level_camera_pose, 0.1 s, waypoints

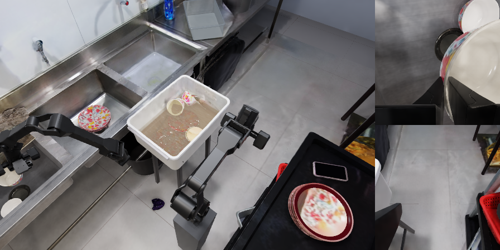R 251 778 529, 47 65 60, 79 0 -61, 86. L -812 1041 466, -29 95 -12, -65 -29 -70, 2. Camera 1062, 0 82 57, 100 0 0
R563694382547565560579500439086 L297760367471595488435471430002

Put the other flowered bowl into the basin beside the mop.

L296785364476596484448473419000
